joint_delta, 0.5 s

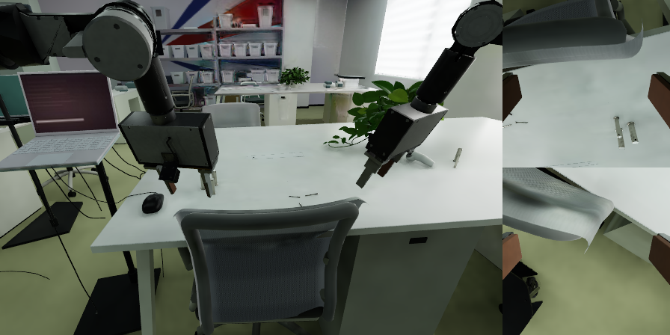R joints 39 66 -11 -77 117 84 18, 587 -266 218, 28 20 -94, 57 -82 0, 74. L joints -50 86 12 -84 -124 82 116, 548 125 218, 30 -6 -95, 20 98 0, 74. Torso joints 305. Base. Camera 121 -1 458, 91 0 -42, -1 -100 -2

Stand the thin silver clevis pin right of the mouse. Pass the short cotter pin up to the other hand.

B524503501
